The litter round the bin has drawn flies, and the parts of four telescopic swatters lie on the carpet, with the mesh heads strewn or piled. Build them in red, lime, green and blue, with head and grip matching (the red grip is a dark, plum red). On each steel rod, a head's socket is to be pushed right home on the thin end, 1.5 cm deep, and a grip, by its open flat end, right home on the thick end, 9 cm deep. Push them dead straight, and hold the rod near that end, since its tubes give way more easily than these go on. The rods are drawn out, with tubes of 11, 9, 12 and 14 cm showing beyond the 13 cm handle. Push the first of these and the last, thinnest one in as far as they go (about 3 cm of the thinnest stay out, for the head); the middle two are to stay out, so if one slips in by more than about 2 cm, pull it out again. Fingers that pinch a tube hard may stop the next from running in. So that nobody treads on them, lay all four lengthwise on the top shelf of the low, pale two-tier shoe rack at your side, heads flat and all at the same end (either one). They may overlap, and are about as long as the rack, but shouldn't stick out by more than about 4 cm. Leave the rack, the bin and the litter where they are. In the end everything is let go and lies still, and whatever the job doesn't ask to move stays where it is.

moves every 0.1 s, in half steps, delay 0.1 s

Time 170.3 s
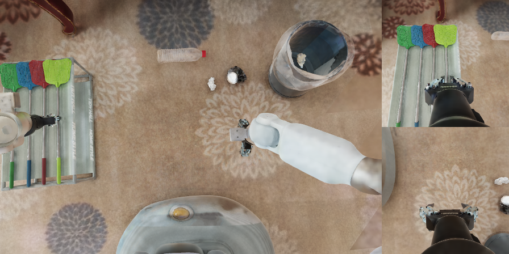C582 R553748271496600499495501600100e608609231 L380716286498596528599499511018e364582202

hold
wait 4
L500474500
L500448500
L499410504502500506500
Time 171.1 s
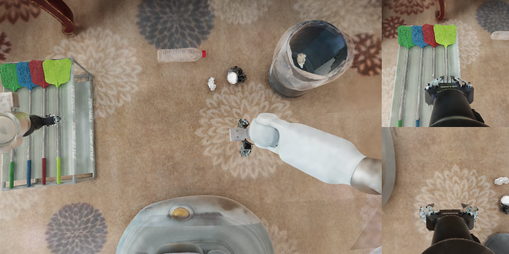C582 R553748271496600499495501600100e608609231 L380713286497596528599500511020e363581200

L504388505504500511500
L511404509505502509500
L512436504503502508500e496476482
L504470499e501482496
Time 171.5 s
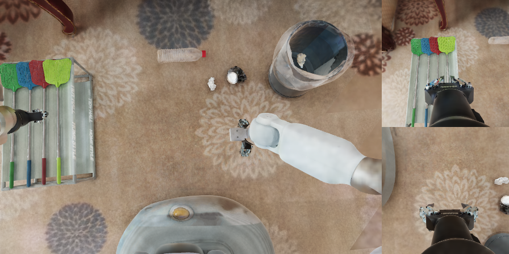C582 R553748271496600499495501600100e608609231 L379695286491595529599506511020e361577193

L503488501
hold
hold
hold
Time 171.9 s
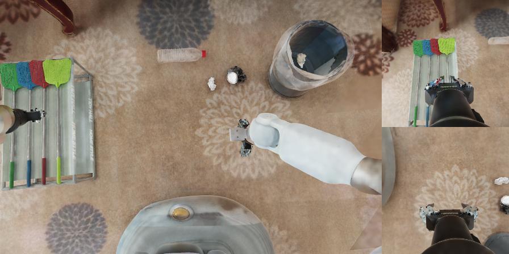C582 R553748271496600499495501600100e608609231 L380693286489595529599508511020e361575192

hold
hold
hold
hold
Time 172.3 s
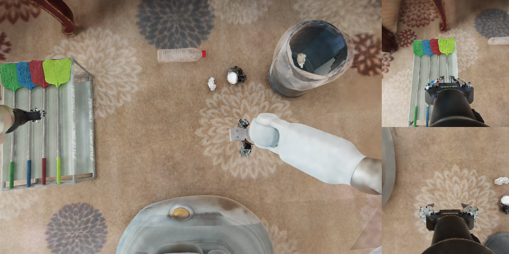C582 R553748271496600499495501600100e608609231 L380692286489595529599508511020e361575192

hold
hold
hold
hold
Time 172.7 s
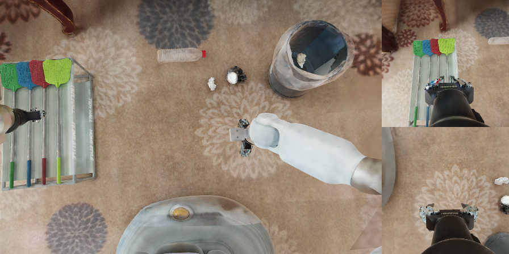C582 R553748271496600499495501600100e608609231 L380692286489595529599508511020e361575192

hold
hold
hold
hold
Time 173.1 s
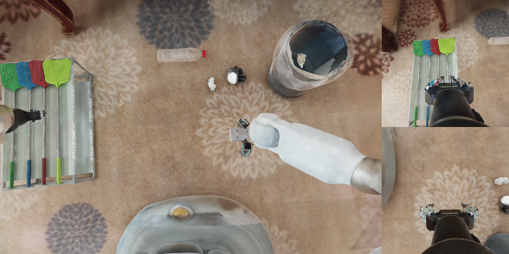C582 R553748271496600499495501600100e608609231 L380692286489595529599508511020e361575192

done
